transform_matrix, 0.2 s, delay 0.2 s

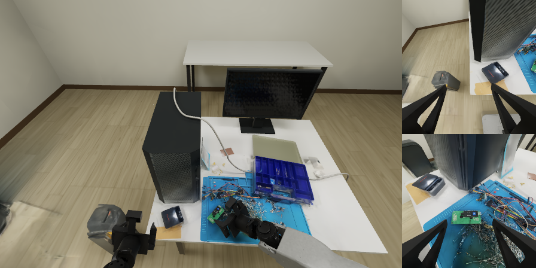R 465 -28 58, 57 60 -56, 73 -69 0, 89. L 386 280 144, 80 5 -59, -4 -99 -14, 89. Base. Camera 159 61 820, 71 1 -70, 1 -100 0
right matrix: 0.383 0.728 0.569 0.465 0.411 -0.686 0.601 -0.028 0.827 0.003 -0.562 0.058; gripper: 0.089
left matrix: 0.595 -0.039 0.803 0.386 -0.132 -0.990 0.049 0.280 0.793 -0.136 -0.594 0.144; gripper: 0.089
base: 0.000 0.000 0.000

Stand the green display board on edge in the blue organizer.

right matrix: 0.377 0.738 0.559 0.464 0.410 -0.675 0.614 -0.020 0.830 -0.002 -0.557 0.047; gripper: 0.090
left matrix: 0.595 -0.041 0.802 0.387 -0.133 -0.990 0.047 0.280 0.792 -0.135 -0.595 0.144
